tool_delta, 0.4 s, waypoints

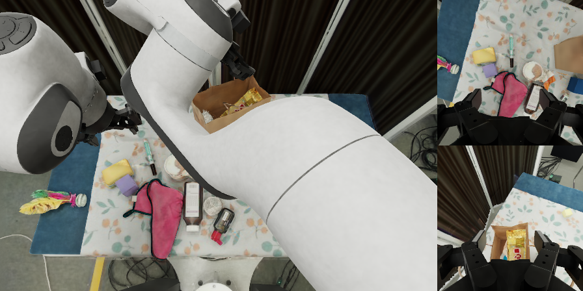R 42 479 417, 53 79 30, 44 4 -90, 66. L -245 529 252, -4 99 10, 95 0 33, 80. Camera 887, -2 92 39, 100 2 0

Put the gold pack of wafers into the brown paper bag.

R494498503496496497501 L500500500500500500501
